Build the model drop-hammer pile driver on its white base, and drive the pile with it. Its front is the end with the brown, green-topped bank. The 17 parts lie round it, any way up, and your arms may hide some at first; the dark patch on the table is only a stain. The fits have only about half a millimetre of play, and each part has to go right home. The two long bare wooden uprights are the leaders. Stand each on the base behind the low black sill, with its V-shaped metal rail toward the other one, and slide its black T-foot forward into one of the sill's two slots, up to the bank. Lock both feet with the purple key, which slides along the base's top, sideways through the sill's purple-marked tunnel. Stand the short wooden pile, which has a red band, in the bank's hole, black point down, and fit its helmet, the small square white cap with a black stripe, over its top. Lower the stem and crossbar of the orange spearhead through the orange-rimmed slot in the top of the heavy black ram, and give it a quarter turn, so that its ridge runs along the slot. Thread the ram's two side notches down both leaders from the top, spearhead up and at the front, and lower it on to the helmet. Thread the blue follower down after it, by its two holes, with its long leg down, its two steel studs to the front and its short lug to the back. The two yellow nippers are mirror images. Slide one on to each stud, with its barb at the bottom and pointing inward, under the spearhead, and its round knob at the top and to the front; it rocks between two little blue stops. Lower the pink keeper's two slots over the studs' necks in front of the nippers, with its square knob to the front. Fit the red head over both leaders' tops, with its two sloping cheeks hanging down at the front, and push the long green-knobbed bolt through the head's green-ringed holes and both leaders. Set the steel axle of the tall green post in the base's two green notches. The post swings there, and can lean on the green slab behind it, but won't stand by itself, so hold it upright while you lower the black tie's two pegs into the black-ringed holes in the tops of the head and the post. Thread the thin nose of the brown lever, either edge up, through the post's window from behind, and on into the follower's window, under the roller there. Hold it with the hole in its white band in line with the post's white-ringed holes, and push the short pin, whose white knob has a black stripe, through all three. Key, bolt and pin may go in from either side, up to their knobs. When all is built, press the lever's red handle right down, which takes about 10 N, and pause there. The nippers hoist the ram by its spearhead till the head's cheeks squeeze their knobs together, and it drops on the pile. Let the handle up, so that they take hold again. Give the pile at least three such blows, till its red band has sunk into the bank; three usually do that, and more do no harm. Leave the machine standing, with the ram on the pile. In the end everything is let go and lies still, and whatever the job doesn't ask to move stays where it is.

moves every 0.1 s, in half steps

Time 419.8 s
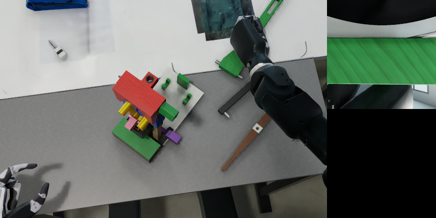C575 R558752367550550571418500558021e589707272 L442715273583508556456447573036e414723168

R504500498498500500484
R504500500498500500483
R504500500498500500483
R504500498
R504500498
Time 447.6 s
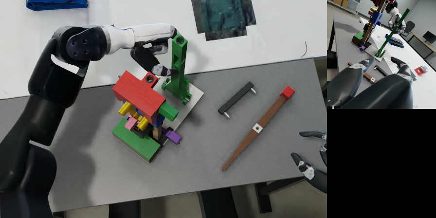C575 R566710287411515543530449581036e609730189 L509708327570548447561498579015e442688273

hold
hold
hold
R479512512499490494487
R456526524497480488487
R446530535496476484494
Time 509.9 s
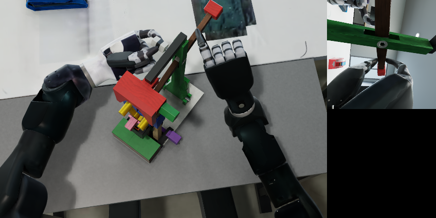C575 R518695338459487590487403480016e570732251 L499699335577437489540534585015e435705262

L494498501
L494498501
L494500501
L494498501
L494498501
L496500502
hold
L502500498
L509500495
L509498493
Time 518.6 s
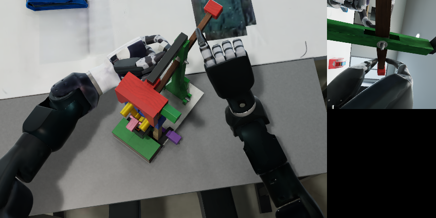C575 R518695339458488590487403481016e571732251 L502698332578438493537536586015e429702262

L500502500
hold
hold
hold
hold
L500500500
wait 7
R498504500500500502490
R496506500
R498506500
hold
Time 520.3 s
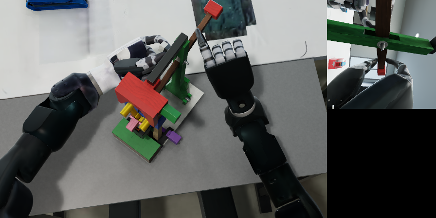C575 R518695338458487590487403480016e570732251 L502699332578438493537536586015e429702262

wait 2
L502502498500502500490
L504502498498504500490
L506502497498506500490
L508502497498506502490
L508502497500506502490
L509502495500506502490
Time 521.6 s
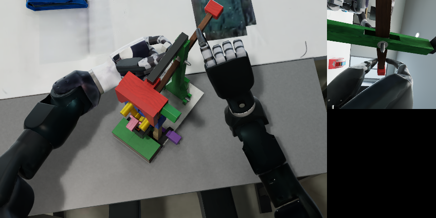C575 R518695339459487590488403480016e570732251 L504699332578438491540537584015e430700263

L505500494
L505500494
L502500496
L502500496
L504500496
L504500496
L502500496
L502500496
L502500496
L504500496
L502500496500502500524
L502500496500502500524
L504500498500502500515
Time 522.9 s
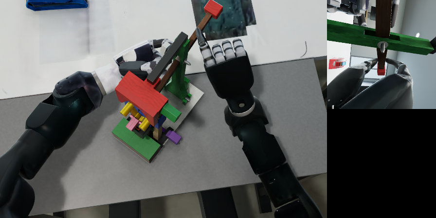C575 R518695339459488590487403481016e570732251 L506698329577437487544537582029e431700263

L491502513500494500505
L489500511
L491502507
L493502505
L495500506
L498500504
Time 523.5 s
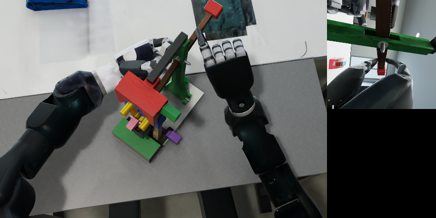C575 R518695339459488590487403481016e570732251 L505698330577437488543537583030e431700263

hold
hold
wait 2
R500498500500500500523
R500498500500500500523
R500500500500500500516
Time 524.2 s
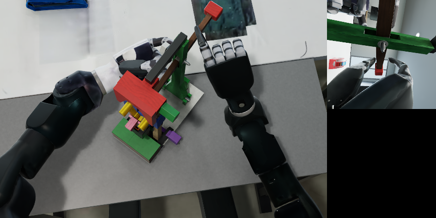C575 R518695339459488590487403481028e570732251 L505698330577437488543536583030e431700263

R500500500500500500505
hold
hold
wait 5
R514500483 L480516502
R525500466 L464530503
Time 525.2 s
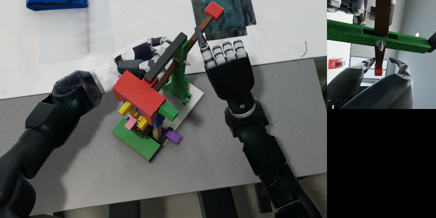C575 R519694337459487590488403480030e571732251 L503699330576437488543536583030e430701263

R536486477500502502500 L450550497502490504500
R541472494500504504500 L447560489505484507500
R536466503 L449560483503484506500
R531452511502502504468 L450552481505482507500
R528440523502500504468 L448548477507478507500
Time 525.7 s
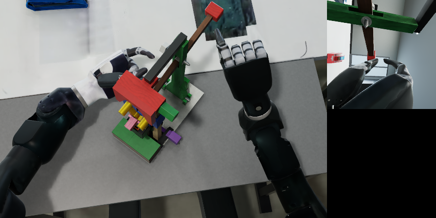C575 R526689336461487591490402482011e576733248 L493709329580440494531533589030e425705257

R524432524502498502492 L446546477507478507500
R497442528495492493500 L440542472509476509500
R473456534485486485500 L434538472511474511500
R473464528489488487500 L446530477507480509500
R472468521491488485500 L444528477507480509500e474532439
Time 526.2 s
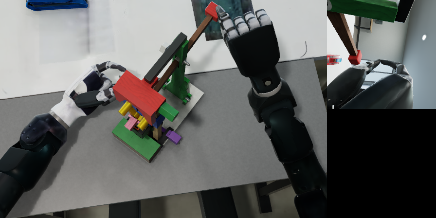C575 R525679344454499589486401491000e579726258 L478717324585448506508524597030e415711244

R466478523484486480500 L438524474511476511500e475536429
R472480517488490483500 L444520479506478505500
R478478516492492481500 L443524470505478509500
R472488515486490479500 L439518464511476515500
R481488512490492483500 L448512471509482511500e488526439
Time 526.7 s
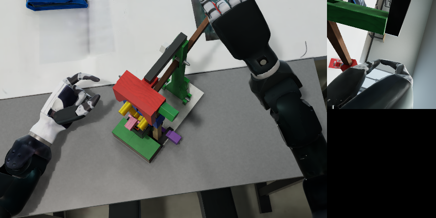C575 R517678348447519583471404503000e582718266 L465720319587455519486514598030e409715231

R487486511490492481500e535448535 L464514454511486513500e493534427
R485494513484492474500e541438538 L472508435517482516500
R501486514492498479500 L483510444511488511500
R509478515494500479500 L479510444511490513500e495522429
R499498510485496472500 L478502438518484522500e498524417
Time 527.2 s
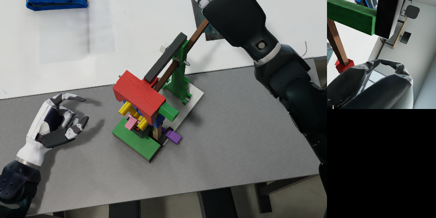C575 R514679351448540576454413514000e588708272 L459720307591465523474496597030e407720215

R501500506483496466500e539426532 L468500431518478522500
R509492507485498466500e543416532 L471506425514480523500
R529486511489502465500 L466502431513480527500
R539480510489504467500 L464498434513480527500e507510404
R540488504487504467500 L464496436512480527500e515514403
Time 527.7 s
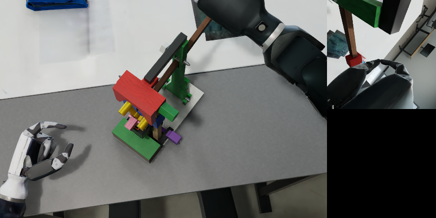C575 R517682351462565566431433527000e595692278 L452718292592482535461473588030e404721196

R540494500487504465500e539414514 L462498438510478525500
R544496498491506469500e541418508 L468500439508480527500
R550486505496508476500 L473500445506482527500e507492424
R541482508498508484500 L480500460504486518500e514500441
R522500504499504492500 L481500468503488514500
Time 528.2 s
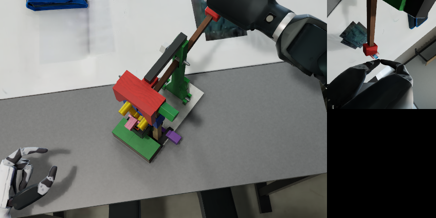C575 R524684350480577560420451535000e601680280 L446716281588497548456457579030e406720179

R508514501e514482497 L487502473501490514500
R504520500e515484495 L486498475501492514500
R508510503 L490500479501494512500e511500469
R508500505 L491500485501494510500e514504475
R504502502 L493500485501494506500
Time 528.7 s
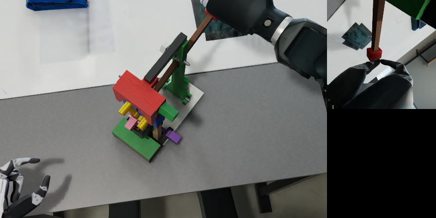C575 R525688350480578560419453534000e603678279 L443715276585504553455451575030e407719173

L495502485501496508500
Re508480499 L493502485499496508500
Re510478499 L493500485499494508500
R506492503 L497502492499496506500
R502490502 L498502496
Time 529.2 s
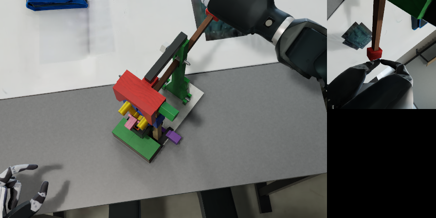C575 R525688350480577560419452535000e604676279 L442715274583507556455448573030e408719169

hold
R498504498
hold
hold
hold
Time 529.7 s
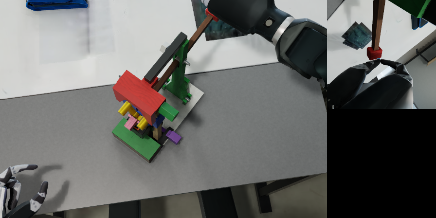C575 R525688350481577560419453535000e604676279 L442715273583508556455448573030e408719169

hold
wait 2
R500516502
R498534504
R500548504
R502558502
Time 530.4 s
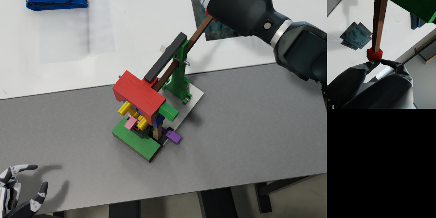C575 R525690351479575562420450533000e604677279 L442715273583508556456448573030e408719169

R500562500
R502572496494500495500e501520494
R503570492492500495500e502512496
R503568490491500493500
R503560490492500495500
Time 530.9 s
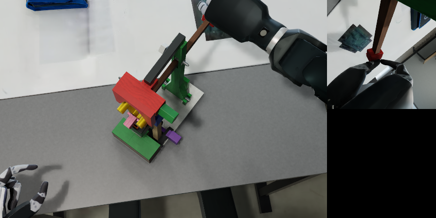C575 R524696352478574564421448532000e604680278 L442715273583508556456448573030e408719169

R501560488492500495500
R499560488493500493500
R497558486493500493500
R498558484491498493500
R496564482491498493500
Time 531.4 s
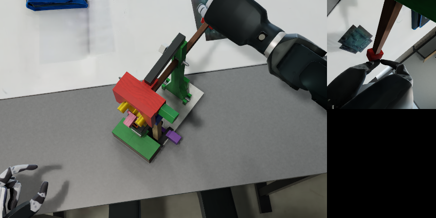C575 R524698352478573565421448532000e604681278 L442715273583508556456448573031e408719169

R496564482491498493500
R494564481491498493500
R494556481490498495500
R496550484490496495500
R496548484491496493500
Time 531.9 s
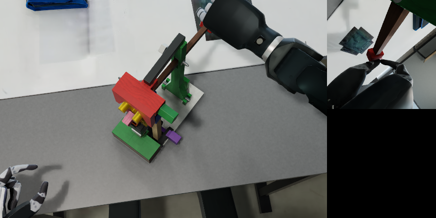C575 R524701351478573565421448533000e604683277 L442715273583508556456448573031e408719169

R496548484491496493500
R496548484491496493500
R496546484491496493500
R496548484491496493500
R496548484491496493500
R496548484491496493500
R496548484491496493500
R496546484491496493500
R496548484491496493500
R496548484491498493500
R494552481491496493500
R492558479491496493500
R494558479491496493500
R494556479489496493500
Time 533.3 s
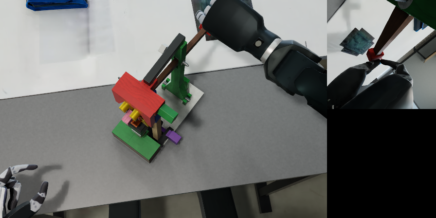C575 R524703351479573565421448533000e604684277 L442715273583508556456448573031e408719169

R494546481490498495500
R493538485490498495500
R495538485490498495500
R495538485492498495500
R495538485492496495500
R495538485492498495500
R495538485492496495500
R495538485492496495500
